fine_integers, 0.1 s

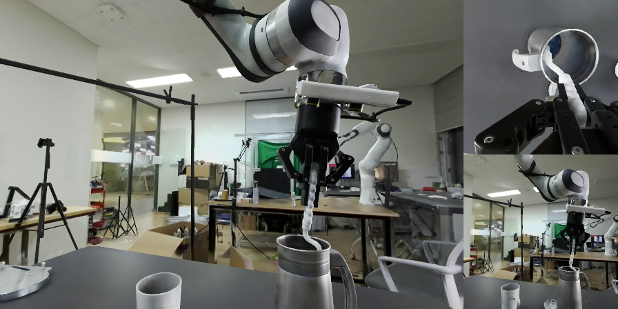R 595 -242 297, -11 10 -99, -36 93 13, 13. Camera 191 -277 344, 91 42 8, 42 -91 1
59469,-24186,29676,5637,-29986,-1811,1295

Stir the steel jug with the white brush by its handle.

59658,-24330,29474,5543,-29893,-1807,15
